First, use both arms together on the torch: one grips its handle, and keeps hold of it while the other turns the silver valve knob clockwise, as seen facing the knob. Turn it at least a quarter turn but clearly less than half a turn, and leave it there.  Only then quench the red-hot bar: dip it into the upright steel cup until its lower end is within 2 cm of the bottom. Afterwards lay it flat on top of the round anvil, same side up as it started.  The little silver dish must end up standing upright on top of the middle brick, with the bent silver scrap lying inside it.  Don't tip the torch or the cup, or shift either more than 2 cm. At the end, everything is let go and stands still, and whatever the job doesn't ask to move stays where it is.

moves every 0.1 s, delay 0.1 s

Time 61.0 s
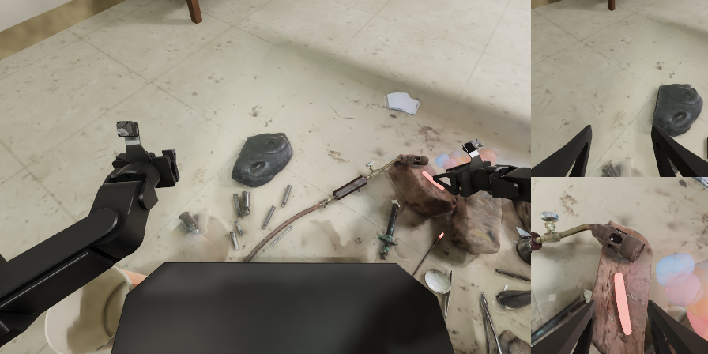C561 R634654340473578557590500543050e634559265 L445611330493550586600499509058e394577242

R505512497
R504511499
R503509499
R503507499
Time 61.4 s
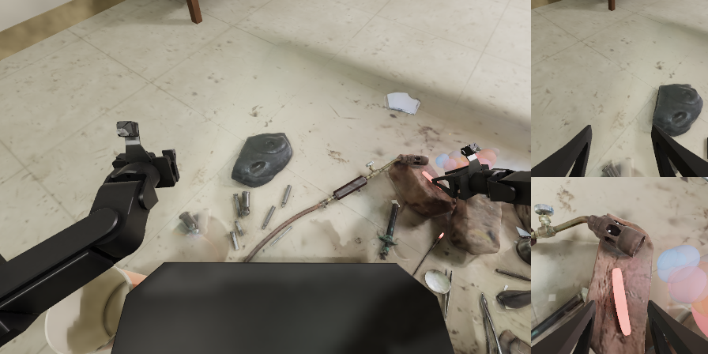C561 R635657339473578557590500543050e632561266 L445611330493550586600499509058e394577242

R502505498
R501503499
R500503500
R499503500
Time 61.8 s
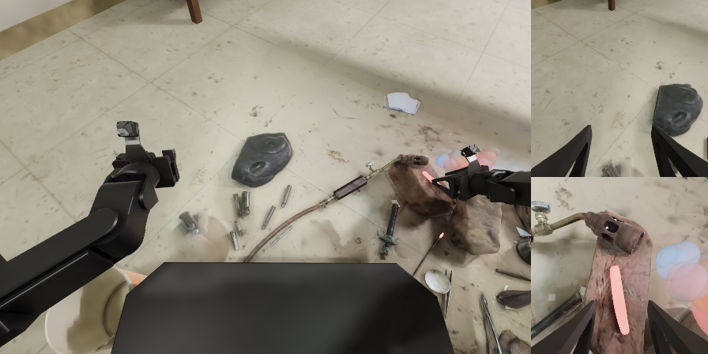C561 R636658339473578557591500542050e631562267 L445611330493550586600499509058e394577242

R500503500
R500502500
R500502499
hold
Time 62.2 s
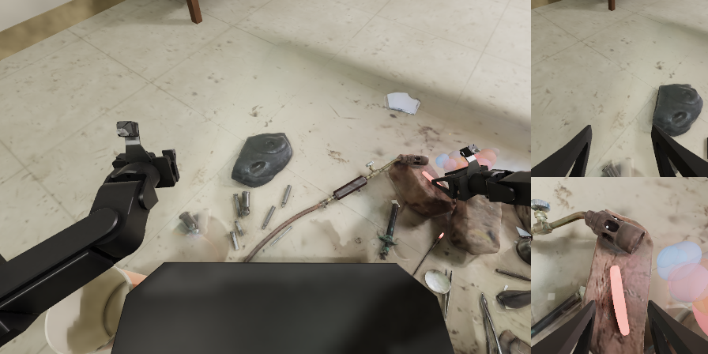C561 R636659339473578556590500543050e631562267 L445611330493550586600499509058e394577242

hold
R500504500499501500500
R500507500
R500507500
R501508500
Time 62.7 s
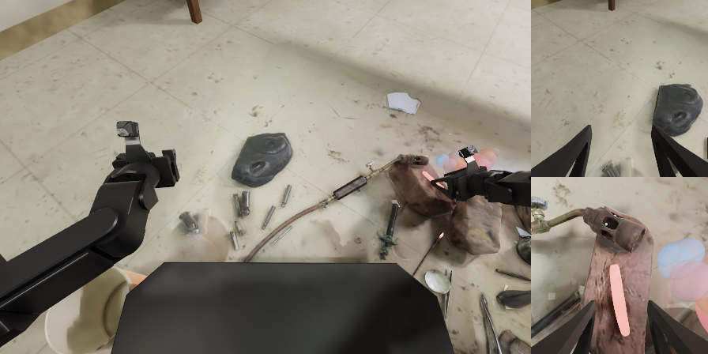C561 R635660339474579556591500542050e629563268 L445611330493550586600499509058e394577242

R503508499
R504508500
R502505499
R503502500
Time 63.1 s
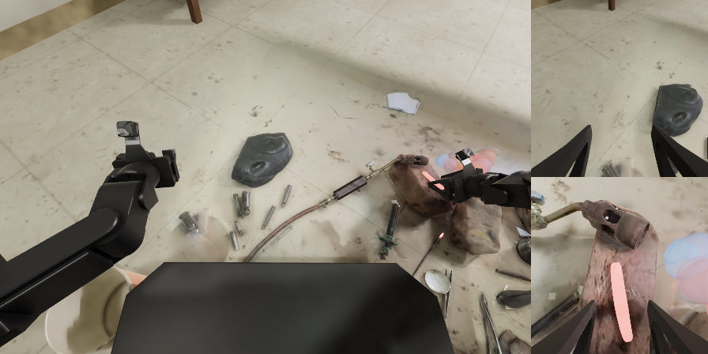C561 R635663339473579556591501542050e626565271 L445611330493550586600499509058e394577242

R502500500
R502500500
hold
hold
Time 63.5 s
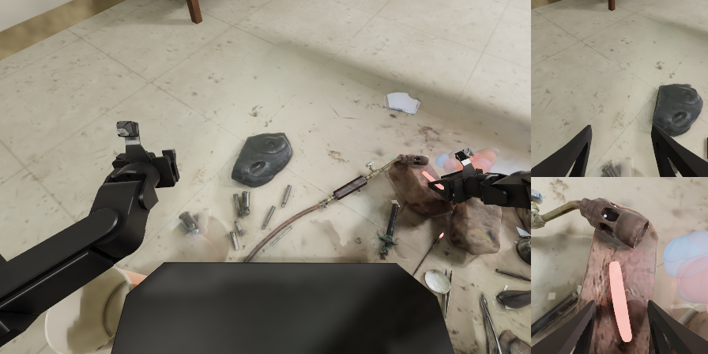C561 R636663339474579556591500542050e626565272 L445611330493550586600499509058e394577242

R501499500500500500491
R501499500500500500491
R500500500500500500482
R500500500500500500482
R500500500500500500482
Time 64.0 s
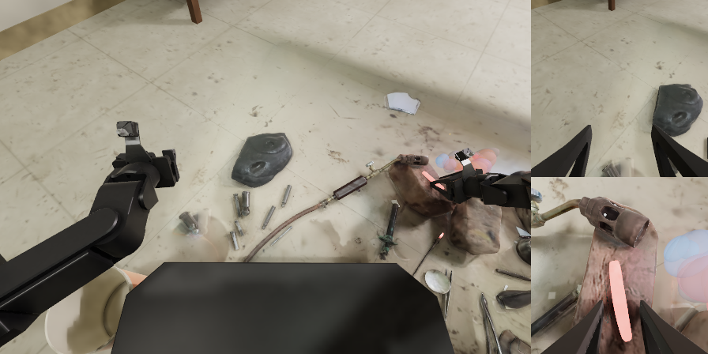C561 R636663338474579555591500542029e626565272 L445611330493550586600499509058e394577242

R500500500500500500484
R501500500500500500487
R502500499500500500491
R502500499500500500495
